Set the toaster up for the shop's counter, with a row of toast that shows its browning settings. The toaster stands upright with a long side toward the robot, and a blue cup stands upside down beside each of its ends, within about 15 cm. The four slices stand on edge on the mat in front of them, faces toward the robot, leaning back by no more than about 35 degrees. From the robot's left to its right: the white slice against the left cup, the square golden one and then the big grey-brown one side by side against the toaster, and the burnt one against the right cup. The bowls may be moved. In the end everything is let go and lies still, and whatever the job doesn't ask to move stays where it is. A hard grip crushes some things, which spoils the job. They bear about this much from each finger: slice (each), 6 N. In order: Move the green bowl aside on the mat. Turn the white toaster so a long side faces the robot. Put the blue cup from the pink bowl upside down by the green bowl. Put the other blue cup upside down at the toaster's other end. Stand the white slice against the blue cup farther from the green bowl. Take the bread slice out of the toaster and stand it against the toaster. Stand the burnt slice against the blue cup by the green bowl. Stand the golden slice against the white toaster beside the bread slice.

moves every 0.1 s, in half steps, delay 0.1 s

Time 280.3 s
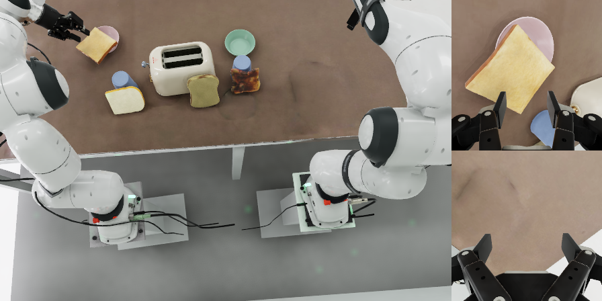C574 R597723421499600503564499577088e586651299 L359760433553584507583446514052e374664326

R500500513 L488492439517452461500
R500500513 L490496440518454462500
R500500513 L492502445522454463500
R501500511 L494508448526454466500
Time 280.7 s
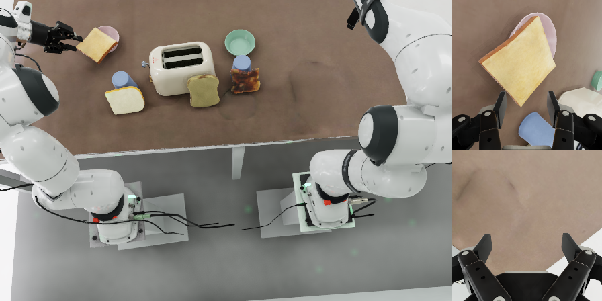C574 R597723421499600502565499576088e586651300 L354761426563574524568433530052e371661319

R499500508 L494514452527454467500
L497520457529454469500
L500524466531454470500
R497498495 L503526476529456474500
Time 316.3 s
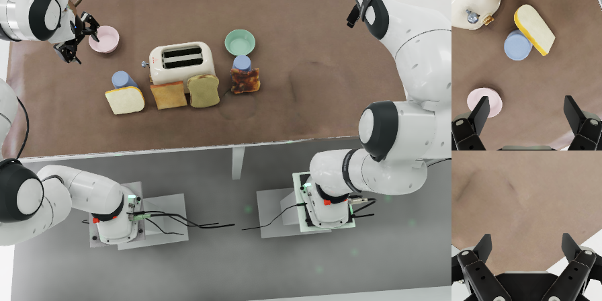C574 R597723422499600501565500576088e587651302 L384722392500600500447500415088e374655272

done
